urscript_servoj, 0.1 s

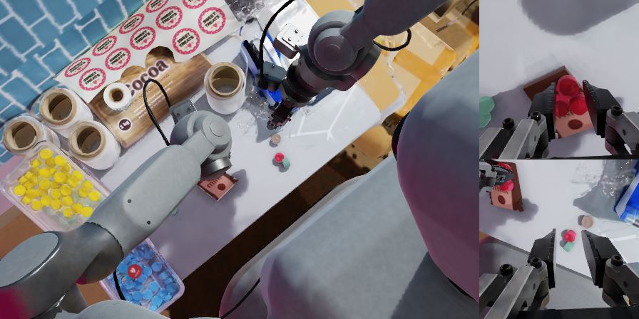R joints -4 46 -88 101 115 -15 28, 268 -76 133, 0 31 -95, 29 -91 -30, 26. L joints 20 -65 73 -80 -116 22 -50, 293 70 39, 0 0 -100, -23 -97 0, 25. Camera 101 143 1280, 13 -10 -99, -62 -78 0
servoj([-0.0710, 0.7942, -1.5274, 1.7680, 2.0046, -0.2630, 0.4854]) # right
rq_move(189) # right
servoj([0.3435, -1.1390, 1.2723, -1.3877, -2.0181, 0.3789, -0.8798]) # left
rq_move(191) # left

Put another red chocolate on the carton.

rq_move(187) # right
servoj([0.3344, -1.1293, 1.2705, -1.4123, -2.0295, 0.3794, -0.8969]) # left
rq_move(190) # left
